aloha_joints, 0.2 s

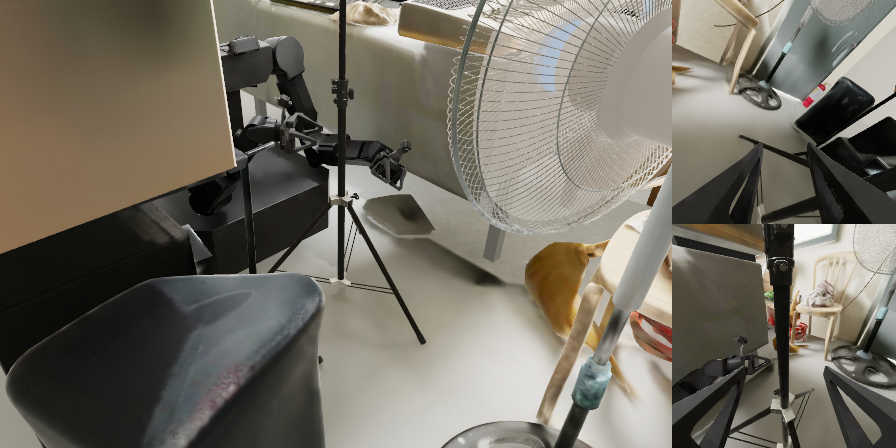R joints -18 -2 21 -127 -18 6 57, 407 9 -190, 78 63 -4, 63 -78 -1, 89. L joints 15 -12 6 89 57 -15 -43, 534 206 -366, 83 -54 -13, -37 -71 60, 49. Camera 1402 -814 394, -61 55 -56, 67 74 0
[0.259, -0.215, 0.101, 1.561, 0.988, -0.267, -0.743, 0.49, -0.320, -0.032, 0.367, -2.211, -0.318, 0.111, 0.993, 0.89]

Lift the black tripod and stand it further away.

[0.259, -0.215, 0.101, 1.561, 0.988, -0.267, -0.743, 0.49, -0.356, -0.050, 0.448, -2.148, -0.234, -0.002, 0.972, 0.88]
